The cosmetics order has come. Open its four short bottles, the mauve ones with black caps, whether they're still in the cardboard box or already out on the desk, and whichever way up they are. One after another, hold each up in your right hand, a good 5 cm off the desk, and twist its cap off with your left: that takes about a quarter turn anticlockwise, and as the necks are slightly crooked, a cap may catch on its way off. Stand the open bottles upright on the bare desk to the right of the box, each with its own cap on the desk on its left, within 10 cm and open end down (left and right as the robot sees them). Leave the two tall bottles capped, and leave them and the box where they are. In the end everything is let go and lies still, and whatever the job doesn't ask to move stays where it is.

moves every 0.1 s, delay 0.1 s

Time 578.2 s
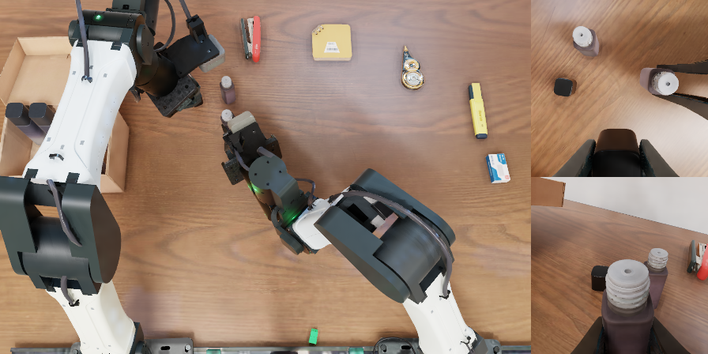C571 R479707346453521586587493549023 L464689350532593518558496419026

R497504515501501506490 L488534501498502505490
R499505513501502505490 L491535502500502505490
R500507512501502505490 L492541500499502505490
R501505511501502504490 L494532498498502505490
R502505510501501503490 L495528497498502503490
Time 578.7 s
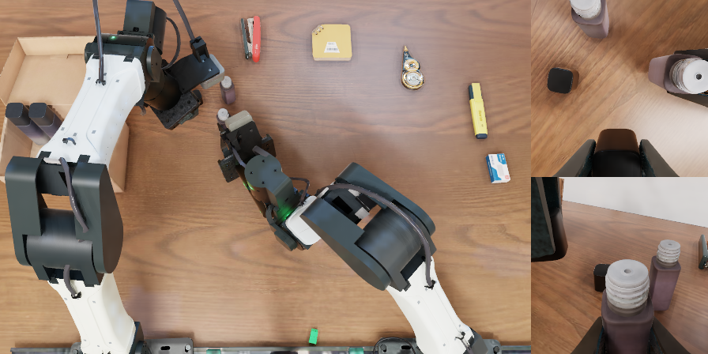C571 R477711348452519586587497549023 L460704351526595517559499419026

R502503510502501503490 L496523500
R502503510502501503490 L498524499
R502504510 L498523498
R502501510 L498515498
R502498510501502502490 L499512498
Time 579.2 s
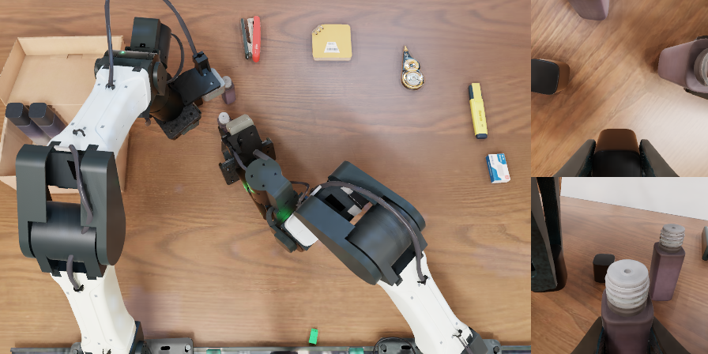C571 R477714348452519586587497550023 L459713350524596517559499419026

R502496510502502503490 L499511500
R502496510502502503490 L499512499
R502496510501501502490 L499512498
R502497509 L499512498
R502496509 L499512499
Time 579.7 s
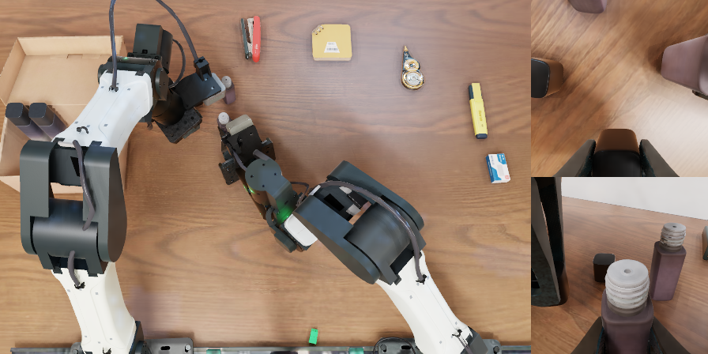C571 R477714348452519586587498550023 L459716351524595517559500419026

R502496510501502502490 L499510499
R502496510501502502490 L499507499
R502496510501502502490 L499505499
R502497509 L499504500
R502497509 L499504499
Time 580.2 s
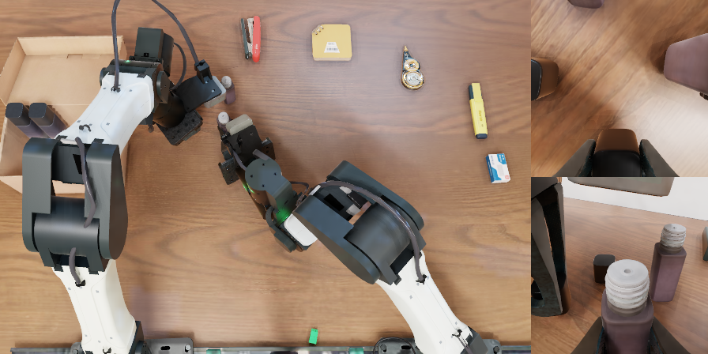C571 R477714349452518586587498549023 L459718350524596517559499419026

R503499508 L499504499
R503500507 L499503499
R503500506 L499503499
R503500506 L499503500
R503500506 L499503500
R503500506 L499503499
R503500506 L499503499
R502501505 L499503499
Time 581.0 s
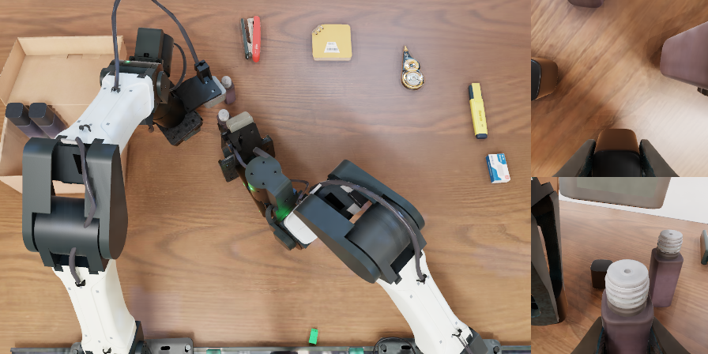C571 R477713350452518586587498549023 L459718350524596517559499419026

R501501503 L499503500
L499503500
L499503500
hold
hold
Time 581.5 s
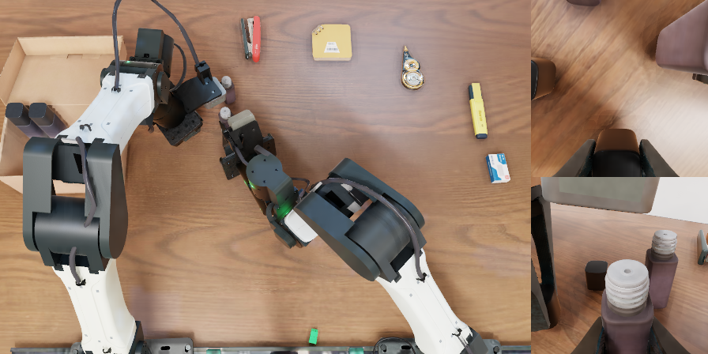C571 R478713351453517586588499548023 L459719350524596516558499419026

hold
hold
hold
hold
R500504500 L501503500
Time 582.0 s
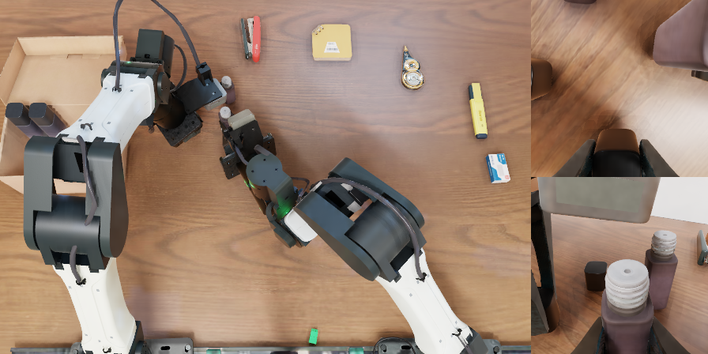C571 R478713351453517587588499548023 L459719350524596516557499418026

R500509500 L501507500
R500511499 L501510499
R500509499 L500511497
R500505500 L500508497
R500505499 L501504498
